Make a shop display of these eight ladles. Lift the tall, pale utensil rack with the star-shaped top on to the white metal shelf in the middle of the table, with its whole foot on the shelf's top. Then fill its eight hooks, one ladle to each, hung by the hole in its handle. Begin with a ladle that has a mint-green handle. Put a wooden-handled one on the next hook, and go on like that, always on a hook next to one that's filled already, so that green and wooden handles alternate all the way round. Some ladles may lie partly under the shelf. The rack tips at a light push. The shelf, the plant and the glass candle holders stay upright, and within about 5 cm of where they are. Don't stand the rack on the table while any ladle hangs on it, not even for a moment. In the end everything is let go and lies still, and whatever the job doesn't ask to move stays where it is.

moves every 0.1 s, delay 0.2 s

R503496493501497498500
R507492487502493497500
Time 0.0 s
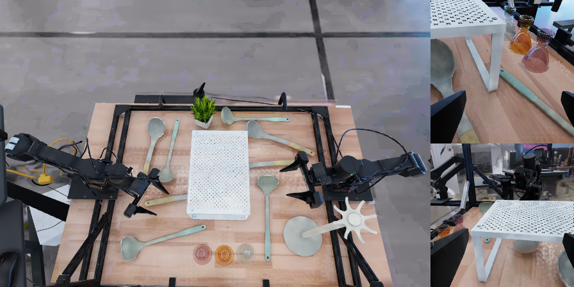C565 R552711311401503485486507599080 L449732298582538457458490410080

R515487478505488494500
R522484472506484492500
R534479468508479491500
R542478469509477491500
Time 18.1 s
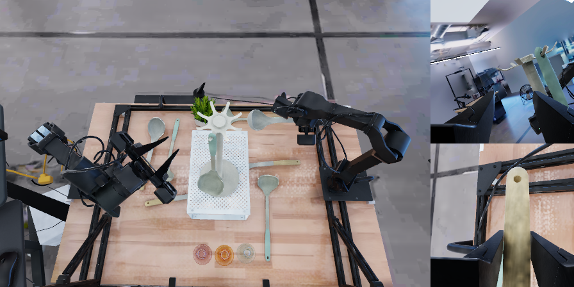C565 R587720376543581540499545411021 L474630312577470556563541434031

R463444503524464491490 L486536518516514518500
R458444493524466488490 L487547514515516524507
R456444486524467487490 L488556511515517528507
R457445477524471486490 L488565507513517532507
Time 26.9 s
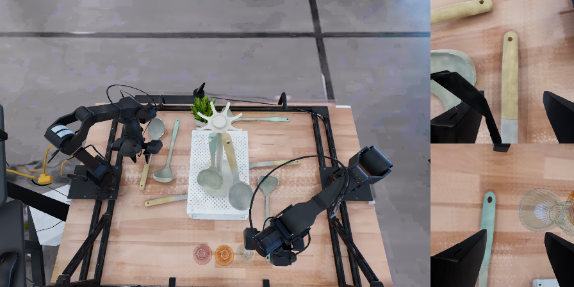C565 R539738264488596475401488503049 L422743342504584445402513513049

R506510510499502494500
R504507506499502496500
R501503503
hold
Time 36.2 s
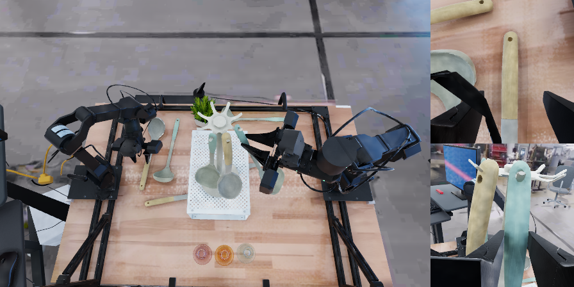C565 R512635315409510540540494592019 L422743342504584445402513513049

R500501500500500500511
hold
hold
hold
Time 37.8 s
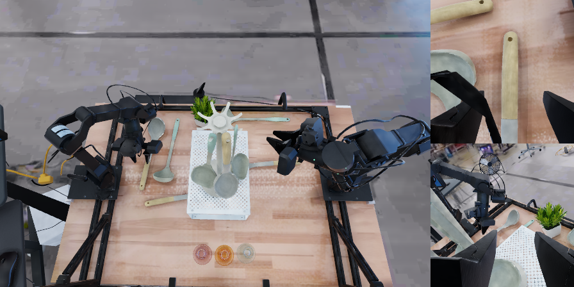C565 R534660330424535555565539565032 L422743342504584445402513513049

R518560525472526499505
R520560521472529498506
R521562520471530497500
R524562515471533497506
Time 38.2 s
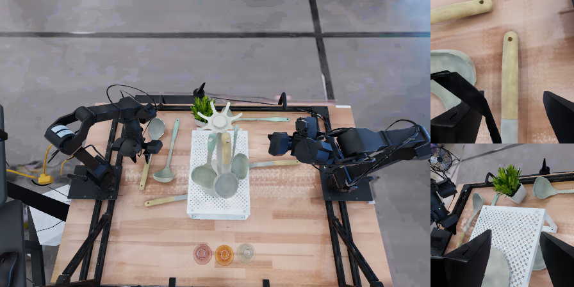C565 R542684341445559559580556519041 L422743342504584445402513513049

R525562512472535496505
R526562507472539495505
R527563505472541494500
R527561499473543492500
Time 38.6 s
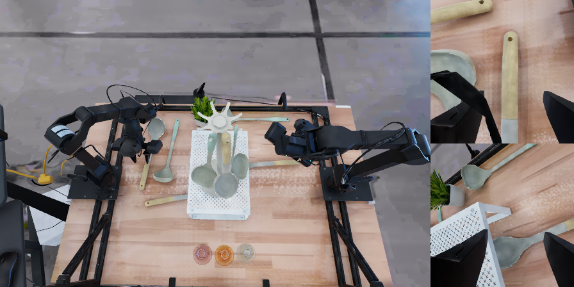C565 R552708346476583550577548458048 L422743342504584445402513513049

R526558496474544491500
R522548494479538491500
R518539495483533492500
R512527495488523494500
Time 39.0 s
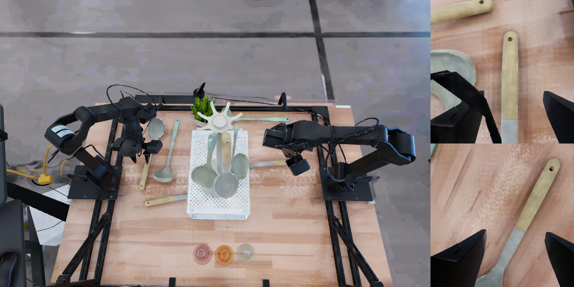C565 R562732346508597522538517409049 L422743342504584445402513513049

R509519496491517496500
R505511498495509498500
R503507499497505499500
R501503499
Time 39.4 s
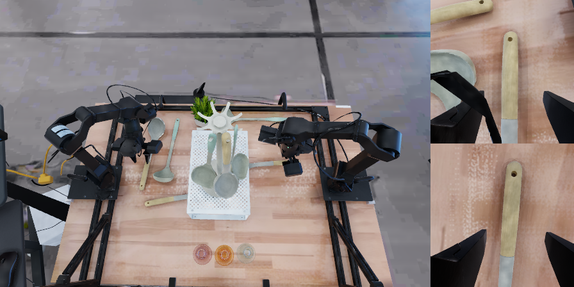C565 R567742345519598502510500400049 L422743342504584445402513513049

hold
hold
hold
hold
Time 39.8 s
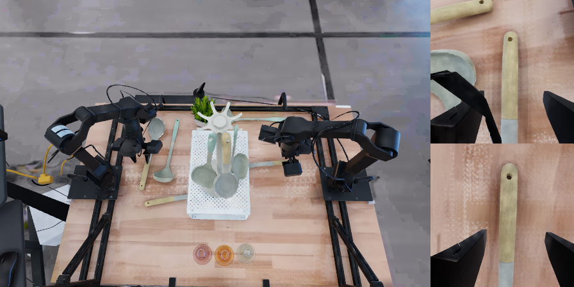C565 R567743344519598500507498400049 L422743342504584445402513513049

R500506501500500500496
R499513502
R500521503500499500489
R500526503500499501491
R501525502500499500493
R503522501
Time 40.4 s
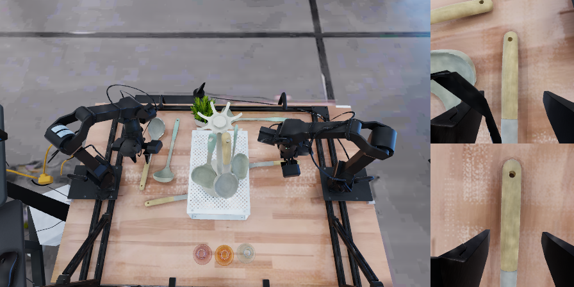C565 R567749345519598500507498400041 L422743342504584445402513513049

R502516501
R502511501
R501507500
R501505500
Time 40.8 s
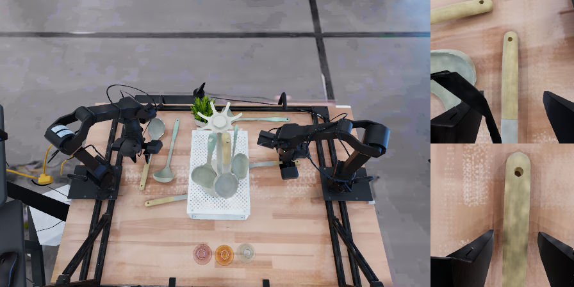C565 R568757345519598500507498400037 L422743342504584445402513513049

R501503501501500501470
R500501500500500500470
R499500500500500500481
R499499501500500500486
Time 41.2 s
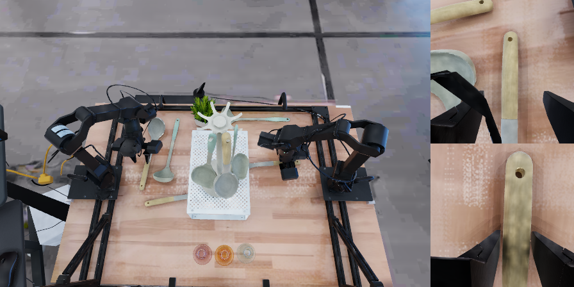C565 R569759345519598500507499400023 L422743342504584445402513513049

R500500500500500500486
R500500500500500500486
R503491504501495500490
R505483509503491499490
R512475520506477497490
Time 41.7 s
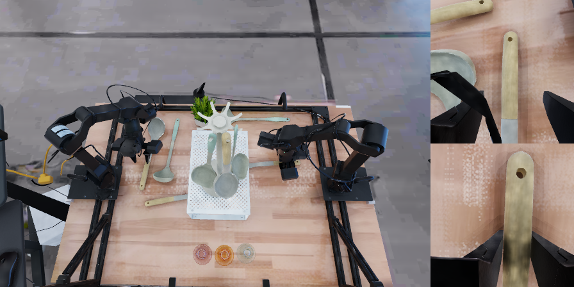C565 R569758346519598500508499400021 L422743342504584445402513513049

R517471530509466495490
R513461536513455493490
R505453538516450493490
R489443530517450497490
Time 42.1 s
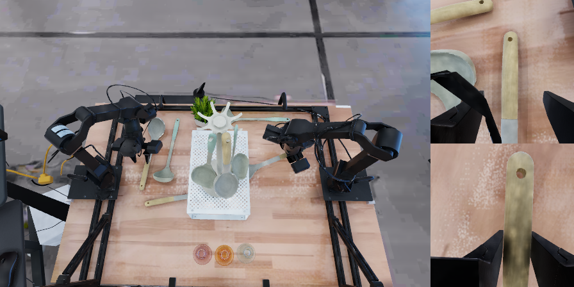C565 R574748354520597516543506410021 L422743342504584445402513513049

R479439522515453501490
R469436511513458505490
R468437504512460506490
R467436498511462509490
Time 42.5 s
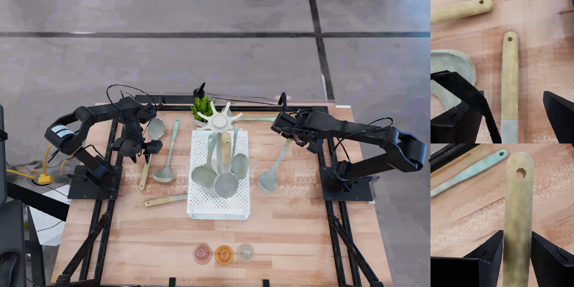C565 R569726365501589545589519460021 L422743342504584445402513513049

R468436494511463510490
R469435489512463510490
R471434486512463511490
R472435482513463511490
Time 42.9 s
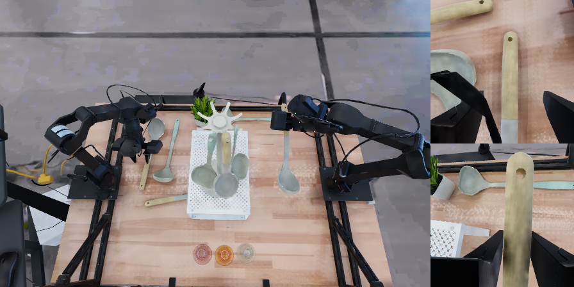C565 R556701365465580549593533514021 L422743342504584445402513513049

R473436480513464512490
R475436475515464512490
R477436473515464513490
R478438468516462513490
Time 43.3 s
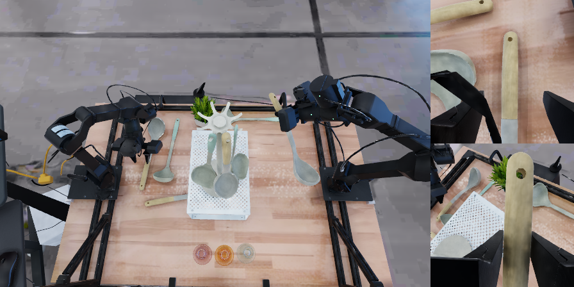C565 R544675358431564535568539563021 L422743342504584445402513513049

R479438467517462514490
R482440463519461515490
R484441461520460516490
R483453464518465515490
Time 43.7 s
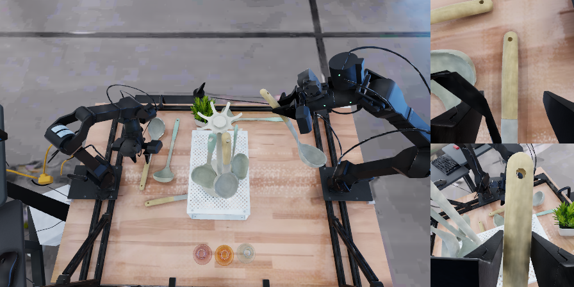C565 R535650346410544504518529594021 L422743342504584445402513513049

R482464468515471514490
R481481479510482509490
R482491487507490505490
R488497493503495502490
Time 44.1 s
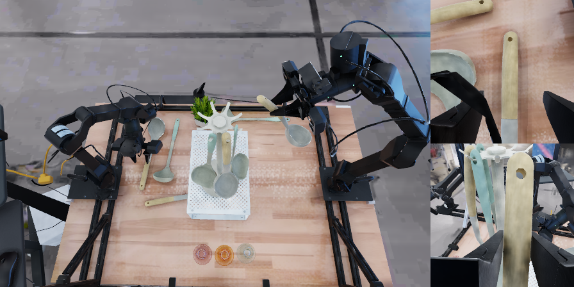C565 R527633333409528471471505596021 L422743342504584445402513513049

R492499497502498501490
R497500499
hold
hold
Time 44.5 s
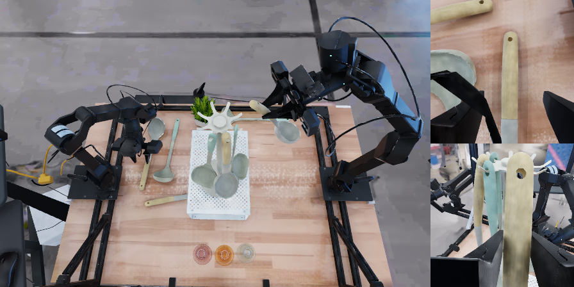C565 R523632330410527466464500593021 L422743342504584445402513513049

hold
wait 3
R495499497501499501490
R491498494501498501490
R490501495501498501490
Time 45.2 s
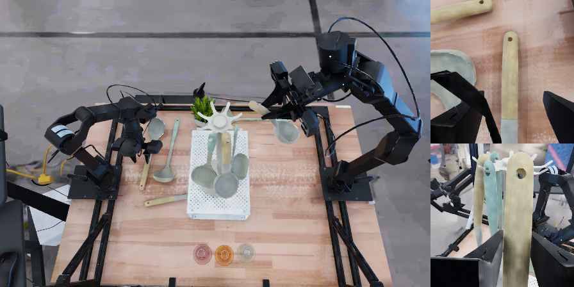C565 R523632330410527466464500593021 L422743342504584445402513513049

R491504497501498500490
R493504498502499499490
R494503499
R494503498
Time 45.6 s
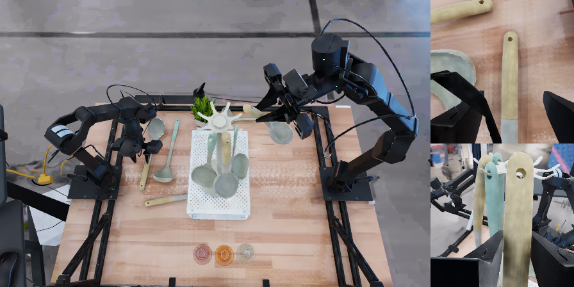C565 R519633328411527464462498592021 L422743342504584445402513513049

R493505498501500499490
R492505497499501500490
R492505496496503501490
R491505495495502506490
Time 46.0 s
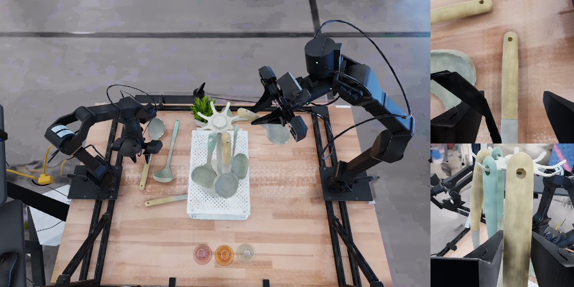C565 R516634328411528464461496592021 L422743342504584445402513513049

R490504496494501510490
R494502498496500507490
hold
hold
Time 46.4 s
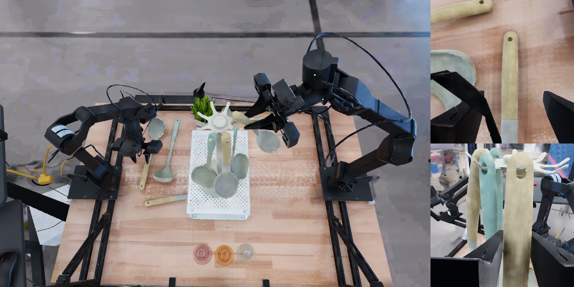C565 R512636326408519465464499593021 L422743342504584445402513513049

hold
hold
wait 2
R500500499500500500514
R500500500500500500512
